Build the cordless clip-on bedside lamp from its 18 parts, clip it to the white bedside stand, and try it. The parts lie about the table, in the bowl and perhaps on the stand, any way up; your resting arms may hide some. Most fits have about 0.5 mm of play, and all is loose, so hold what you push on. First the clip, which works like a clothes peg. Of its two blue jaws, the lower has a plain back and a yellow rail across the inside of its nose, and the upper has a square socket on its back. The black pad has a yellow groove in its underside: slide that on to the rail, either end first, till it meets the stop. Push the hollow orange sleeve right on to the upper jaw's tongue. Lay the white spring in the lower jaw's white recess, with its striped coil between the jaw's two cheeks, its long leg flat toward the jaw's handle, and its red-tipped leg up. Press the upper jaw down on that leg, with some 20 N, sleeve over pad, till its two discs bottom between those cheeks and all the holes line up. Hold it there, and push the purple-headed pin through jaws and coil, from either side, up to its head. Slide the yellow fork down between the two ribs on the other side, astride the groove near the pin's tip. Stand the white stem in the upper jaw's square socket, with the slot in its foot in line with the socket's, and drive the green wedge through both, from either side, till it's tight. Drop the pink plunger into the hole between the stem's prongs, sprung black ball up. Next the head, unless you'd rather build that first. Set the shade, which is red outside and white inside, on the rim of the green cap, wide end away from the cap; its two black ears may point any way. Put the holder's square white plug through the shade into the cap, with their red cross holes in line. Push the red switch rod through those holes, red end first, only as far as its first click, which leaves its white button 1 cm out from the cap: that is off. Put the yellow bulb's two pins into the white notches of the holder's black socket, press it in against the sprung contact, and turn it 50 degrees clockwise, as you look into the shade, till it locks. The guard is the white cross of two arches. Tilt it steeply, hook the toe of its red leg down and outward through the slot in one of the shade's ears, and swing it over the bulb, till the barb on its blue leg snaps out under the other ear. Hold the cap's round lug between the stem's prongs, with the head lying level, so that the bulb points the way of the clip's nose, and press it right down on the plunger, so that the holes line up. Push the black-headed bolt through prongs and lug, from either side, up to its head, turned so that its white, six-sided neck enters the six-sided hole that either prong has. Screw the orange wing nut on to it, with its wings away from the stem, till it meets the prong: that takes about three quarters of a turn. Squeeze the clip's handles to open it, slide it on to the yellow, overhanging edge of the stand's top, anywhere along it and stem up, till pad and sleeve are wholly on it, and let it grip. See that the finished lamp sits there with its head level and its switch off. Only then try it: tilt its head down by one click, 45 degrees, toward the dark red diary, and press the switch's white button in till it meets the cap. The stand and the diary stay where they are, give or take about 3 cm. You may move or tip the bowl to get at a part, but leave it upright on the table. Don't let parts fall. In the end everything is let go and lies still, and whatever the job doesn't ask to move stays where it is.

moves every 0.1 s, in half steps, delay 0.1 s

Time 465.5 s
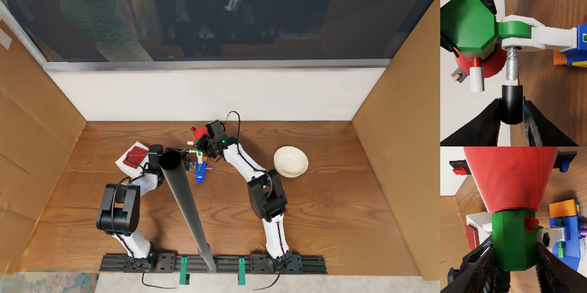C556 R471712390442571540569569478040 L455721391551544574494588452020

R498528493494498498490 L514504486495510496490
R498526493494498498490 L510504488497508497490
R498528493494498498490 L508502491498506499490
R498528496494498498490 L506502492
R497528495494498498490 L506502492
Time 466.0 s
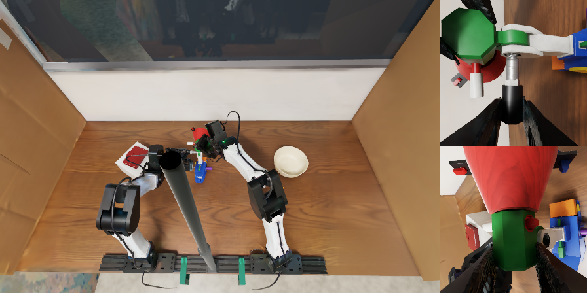C556 R471712390442571539569569478040 L456721391553544573494587452020

R497526495494498498490 L506502492
R498526496494498498490 L506502492
R497528497 L505502494
R497528497 L505502497
R497526497 L505500497
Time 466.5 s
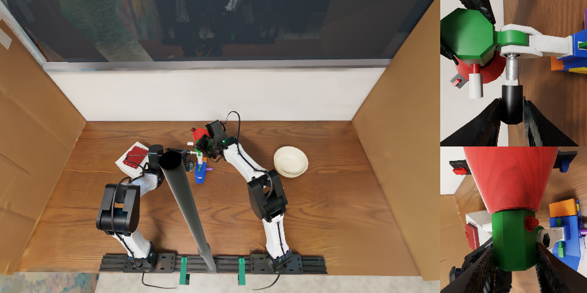C556 R471712389442571539569569477040 L456721390554544572494587451020

R497528497 L505500497
R497528497 L505498497502498501490
R497528497 L507496498504496501490
R497528497 L510494498504496501490
R498528499 L514492498
R498528499 L515498497502500501490
R497528500 L518500494
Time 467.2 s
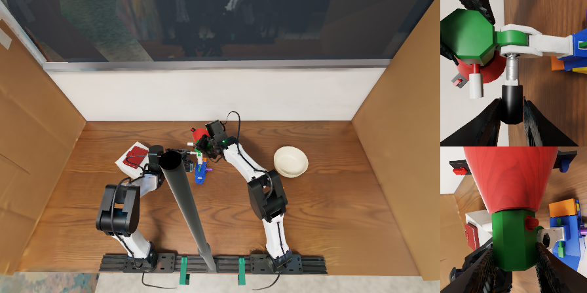C556 R471712389442572538569569477040 L456721390553544573494587452020

R497528500 L518502494
R497528500 L517506495499500502490
R497528500 L517502498499500502490
R497528500 L517498501502498501490
R497528500 L520498498
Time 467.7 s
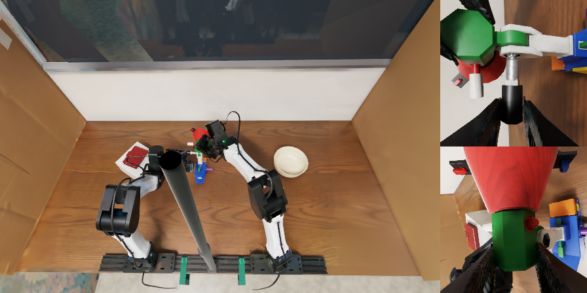C556 R471712389442572538569569477040 L456721390553543573494588452020

R497528500 L520500498500500500490
R497528500 L518500497
R497528500 L518500497
R497528500 L517500498
R497528500 L517500498
R497528500 L517500498
R497528500 L517500498
R497528500 L517500498
R497528500 L517500498
R497528500 L513498500
R497528500 L510498500
R497528500 L512496502
R497528500 L514492501501502498490
R497528500 L517496498
R497528500 L519500495498504499490
R497528500 L518502497
R497528500 L517504495497502500490
R497528500 L517500498500500500490
R497528500 L517498501
R497528500 L520498498
R497528500 L522498498
